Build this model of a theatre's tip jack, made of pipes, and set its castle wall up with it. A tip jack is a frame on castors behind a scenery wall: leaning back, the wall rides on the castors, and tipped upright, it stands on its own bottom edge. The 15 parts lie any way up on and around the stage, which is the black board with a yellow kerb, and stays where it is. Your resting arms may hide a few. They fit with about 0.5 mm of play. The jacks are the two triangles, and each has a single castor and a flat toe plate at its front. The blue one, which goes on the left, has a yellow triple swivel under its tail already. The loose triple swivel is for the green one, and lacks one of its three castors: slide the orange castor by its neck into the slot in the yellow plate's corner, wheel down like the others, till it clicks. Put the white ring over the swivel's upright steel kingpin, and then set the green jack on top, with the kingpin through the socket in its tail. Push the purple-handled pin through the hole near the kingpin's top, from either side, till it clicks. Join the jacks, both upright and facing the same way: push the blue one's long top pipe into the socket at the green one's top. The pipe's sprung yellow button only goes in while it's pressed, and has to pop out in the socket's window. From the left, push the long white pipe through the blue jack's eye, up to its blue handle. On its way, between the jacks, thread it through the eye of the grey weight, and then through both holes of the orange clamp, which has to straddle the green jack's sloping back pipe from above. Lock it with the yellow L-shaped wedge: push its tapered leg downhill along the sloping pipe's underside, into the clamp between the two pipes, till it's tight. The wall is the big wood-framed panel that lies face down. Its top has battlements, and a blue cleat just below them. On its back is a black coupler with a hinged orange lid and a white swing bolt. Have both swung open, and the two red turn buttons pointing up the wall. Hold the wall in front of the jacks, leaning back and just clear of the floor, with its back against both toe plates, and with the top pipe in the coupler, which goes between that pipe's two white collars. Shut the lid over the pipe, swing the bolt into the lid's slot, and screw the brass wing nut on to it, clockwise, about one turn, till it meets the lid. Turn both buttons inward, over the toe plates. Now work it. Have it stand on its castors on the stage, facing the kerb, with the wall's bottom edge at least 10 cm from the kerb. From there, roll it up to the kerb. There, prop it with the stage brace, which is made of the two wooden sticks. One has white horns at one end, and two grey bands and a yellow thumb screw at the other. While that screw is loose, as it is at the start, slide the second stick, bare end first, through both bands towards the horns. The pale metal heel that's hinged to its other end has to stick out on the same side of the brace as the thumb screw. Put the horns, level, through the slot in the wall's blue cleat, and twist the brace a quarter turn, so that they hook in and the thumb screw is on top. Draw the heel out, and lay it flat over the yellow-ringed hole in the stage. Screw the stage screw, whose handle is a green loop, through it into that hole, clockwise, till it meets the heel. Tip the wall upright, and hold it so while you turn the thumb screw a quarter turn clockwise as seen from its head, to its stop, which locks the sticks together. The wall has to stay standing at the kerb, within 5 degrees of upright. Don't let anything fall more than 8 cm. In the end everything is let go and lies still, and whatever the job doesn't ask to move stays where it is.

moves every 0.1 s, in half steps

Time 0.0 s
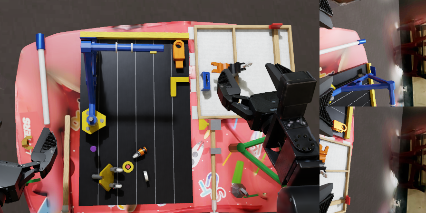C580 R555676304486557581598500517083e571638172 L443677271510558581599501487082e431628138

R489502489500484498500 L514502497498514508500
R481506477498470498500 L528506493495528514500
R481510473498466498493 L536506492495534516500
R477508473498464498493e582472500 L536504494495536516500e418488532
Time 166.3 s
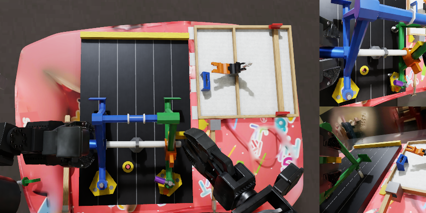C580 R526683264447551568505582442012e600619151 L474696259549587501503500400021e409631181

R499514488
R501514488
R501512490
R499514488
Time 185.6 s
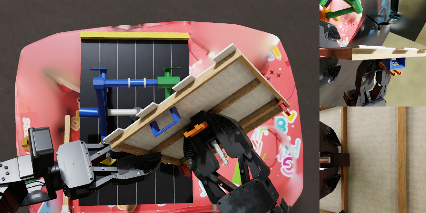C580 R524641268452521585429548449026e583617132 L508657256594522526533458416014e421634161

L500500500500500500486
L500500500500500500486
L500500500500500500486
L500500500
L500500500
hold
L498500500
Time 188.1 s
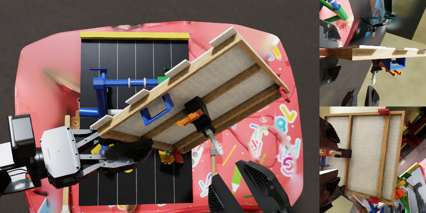C580 R534636249452520585440563451037e590593118 L503647262594522527533465412014e416634166

R506506500527490447500 L474454531510500503490
R504500504533488442500 L468440542516500503490
R504498502520494467500 L479462527510500503490
R506498504520494467500 L479464529510500503490
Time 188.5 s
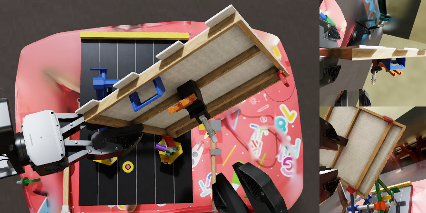C580 R534636249452520586469587462037e592592119 L499638268594521528533473410014e413633172

R504500502529488448500 L476454535512500505490
R504498502533488442500 L468442546516500505490
R504498502520494465500e488502495 L479462529512500503490
R506498504518494467500 L480468533512498505490
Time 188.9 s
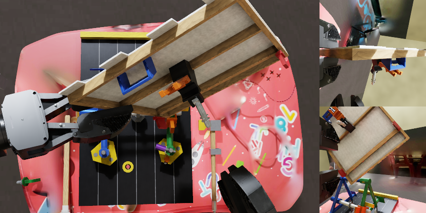C580 R534636249452520585504598479037e591592118 L494630274593521529533481408014e411632178

R506500504529488448500 L476460541514498507490
R504496504533488442500 L471448552518498507490
R506496504520494467500 L480468535512498505490
R502494502522492463500 L466484534513498513490
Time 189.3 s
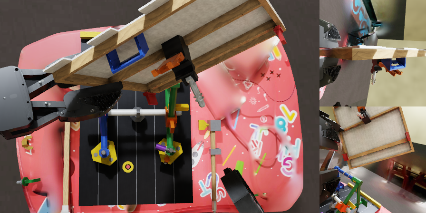C580 R534636249452521585539592500037e590592118 L490622281592523532534492406014e408630185

R504500502535486436500 L448494539515498521490
R502494502531488446500 L448492541515496519490
R502496502530488452500 L454500544511500519490
R502496502533486444500 L453508552511502523490
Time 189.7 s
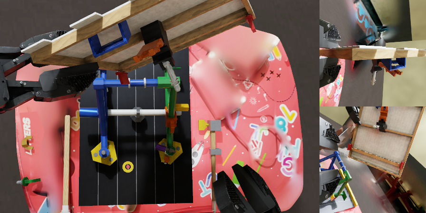C580 R535636249452521585573564525037e589592117 L480622289588533534535505406014e402625191

R502498500533488442500 L449508561511500525490
R498498498533486444500 L467516564511502523490
R498502498531486444500e520498509 L483522569511502521490
R500502500531486444500e523498511 L491526569511502519490
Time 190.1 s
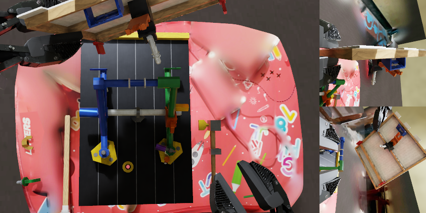C580 R535636249453521586588518544037e592592119 L475627302582544536531518407014e399620201

R500502498518492467500 L492514544507502512490
R499508516507490486500 L498524538507502514490
R500514534503482486500 L502540546511504517490
R502514544505480484500 L505550552511504519490
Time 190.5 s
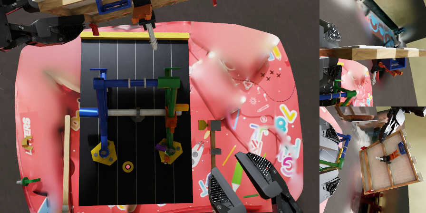C580 R534638253447523582584503554037e597595124 L474634311578551537526527407014e400618207

R503506528503488490500 L504530532507502512490
R503508528503488490500 L499536518507504512490
R502514536503482486500 L495558516509508516490
R504514546505482484500 L493574514507510518490
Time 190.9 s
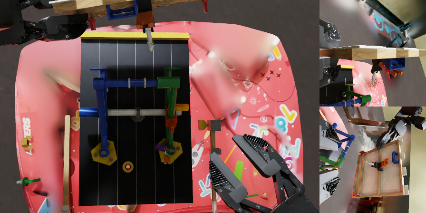C580 R534640259440526576577494563037e603601133 L474644315574557536518534408014e402617210

R505508530503490490500 L496544508505506512490
R505508528503488490500 L492540496504504510490
R502516536503482486500 L487554489507508512490
R506514546505482482500 L479574481505510514490
